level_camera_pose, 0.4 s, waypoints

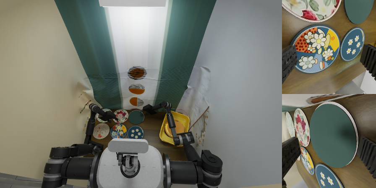R 23 1201 721, -68 72 11, 72 69 -3, 72. L -280 1149 598, 51 86 -2, 86 -51 -3, 80. Camera 1276, -1 77 63, 100 1 0
R506800430432572511572569497072 L430787399551586498586449497080

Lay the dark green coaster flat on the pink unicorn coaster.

R506794431431571512572570496060 L430787399550586498586450497080
